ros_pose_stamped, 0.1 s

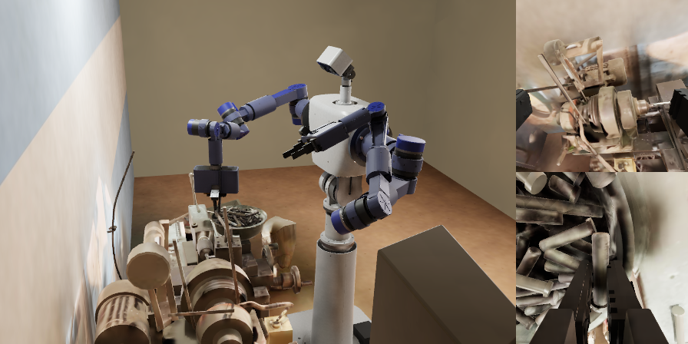R 508 52 244, 0 0 -100, 91 -42 0, 7. L 384 399 533, 92 0 -38, -12 -95 -29, 82. Camera 947 1680 990, -32 -88 -34, -94 34 0
right_pose: {position: {x: 0.5080, y: 0.0518, z: 0.2443}, orientation: {x: -0.844, y: -0.537, z: 0.003, w: 0.001}}
right_gripper: {position: 0.0071}
left_pose: {position: {x: 0.3838, y: 0.3992, z: 0.5328}, orientation: {x: -0.821, y: 0.130, z: -0.549, w: 0.088}}
left_gripper: {position: 0.0818}

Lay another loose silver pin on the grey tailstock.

right_pose: {position: {x: 0.5233, y: 0.0336, z: 0.2557}, orientation: {x: -0.821, y: -0.570, z: 0.002, w: 0.001}}
right_gripper: {position: 0.0000}
left_pose: {position: {x: 0.3840, y: 0.3990, z: 0.5326}, orientation: {x: -0.821, y: 0.130, z: -0.549, w: 0.087}}
